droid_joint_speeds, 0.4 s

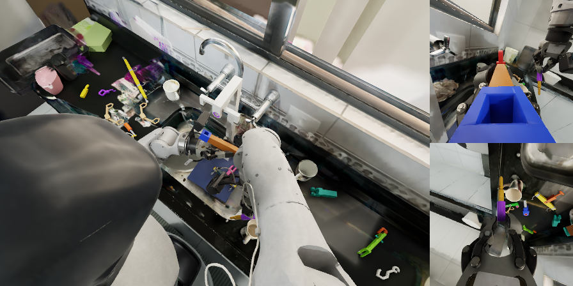R joints 66 -81 -58 -101 43 -54 71, 317 -174 224, -27 -25 -93, 95 11 -30, 17. L joints 74 -78 -73 -99 36 -42 -21, 441 -10 219, 39 -89 23, -89 -31 34, 19. Camera 149 -174 931, 35 28 -89, 62 -78 0

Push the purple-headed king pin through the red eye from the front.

[-0.01, 0.13, -0.01, 0.12, 0.69, 0.21, 0.21, 1.00, -0.43, 0.15, 0.17, 0.52, 0.30, -0.60, 0.82, 0.94]
